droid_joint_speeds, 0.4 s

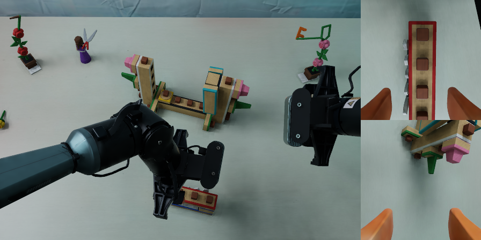R joints -2 64 -48 23 51 -100, 269 -232 212, 49 28 -83, 87 -7 49, 53. L joints -56 99 -69 -17 55 59, 168 -23 113, -6 -26 -96, -97 26 0, 52. Camera -11 -3 706, 48 -3 -88, -2 -100 2

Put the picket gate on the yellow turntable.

[-0.01, 0.00, 0.00, 0.01, 0.01, -0.02, 0.46, 0.01, 0.00, 0.00, 0.00, 0.00, 0.01, 0.47]
